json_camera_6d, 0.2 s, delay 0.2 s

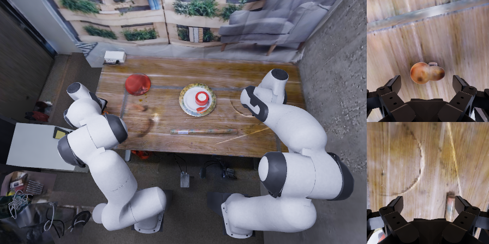R 400 -83 1068, 1 35 94, 6 93 -35, 85. L -533 -55 1206, 1 34 94, -29 90 -33, 85. Camera 1163, -1 -35 -94
{"right": {"position": [0.400, -0.083, 1.068], "rotation": [0.998, -0.055, 0.015, 0.056, 0.934, -0.354], "gripper": 0.085}, "left": {"position": [-0.533, -0.055, 1.206], "rotation": [0.956, 0.273, -0.106, -0.293, 0.899, -0.326], "gripper": 0.085}}

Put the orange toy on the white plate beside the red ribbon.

{"right": {"position": [0.400, -0.083, 1.068], "rotation": [0.998, -0.055, 0.016, 0.057, 0.933, -0.354], "gripper": 0.085}, "left": {"position": [-0.532, -0.049, 1.224], "rotation": [0.956, 0.274, -0.106, -0.294, 0.897, -0.330], "gripper": 0.085}}
